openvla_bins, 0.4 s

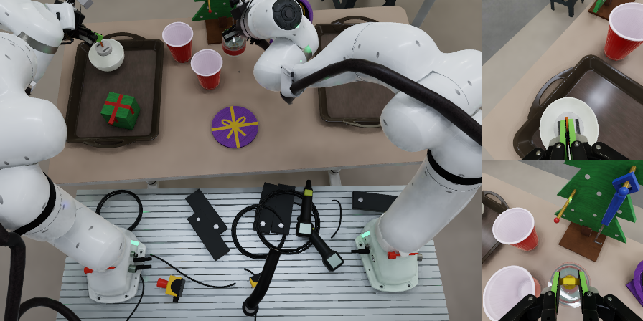R -21 -390 1175, -36 -19 91, 82 -53 21, 29. L -440 -376 1203, 37 -5 93, 73 63 -26, 5. Camera 1105, -1 -38 -93

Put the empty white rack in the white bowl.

116 114 134 130 151 182 0 128 128 128 128 128 128 0
